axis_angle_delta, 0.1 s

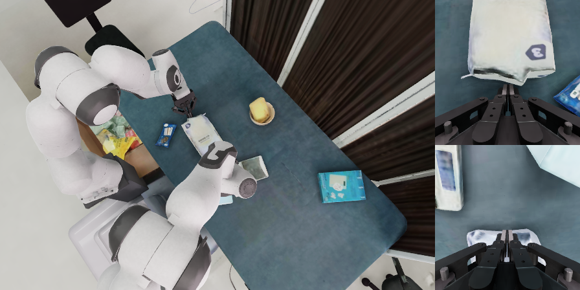R 453 5 44, 1 50 -87, -100 2 0, 1. L 459 286 43, -1 -50 -87, -100 2 0, 1. Camera 311 -193 1189, 15 24 -96, 84 -54 0

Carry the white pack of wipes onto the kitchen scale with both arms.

right position: 0.3 0.2 -0.4; rotation: -0.47 -0.60 0.65 0.4; gripper: 0.0
left position: 0.1 0.0 -0.3; rotation: -0.36 0.72 -0.59 0.1; gripper: 0.0
